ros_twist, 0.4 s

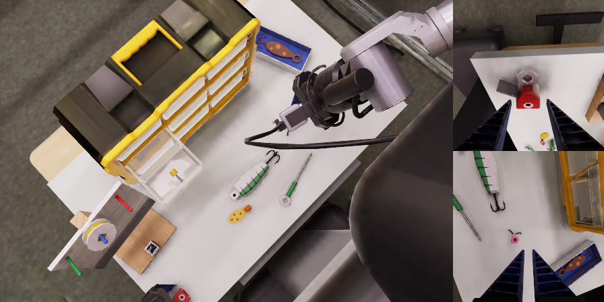R 260 -221 128, 24 24 -94, 96 -19 20, 14. L 145 261 27, 0 -29 -96, 100 -3 1, 54. Camera 178 82 1016, 14 -14 -98, -71 -71 0

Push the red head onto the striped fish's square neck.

right_twist: {linear: {x: 0.000, y: 0.000, z: 0.000}, angular: {x: 0.00, y: 0.00, z: 0.00}}
right_gripper: {position: 0.015}
left_twist: {linear: {x: 0.000, y: -0.009, z: -0.021}, angular: {x: 0.00, y: 0.00, z: 0.00}}
left_gripper: {position: 0.054}
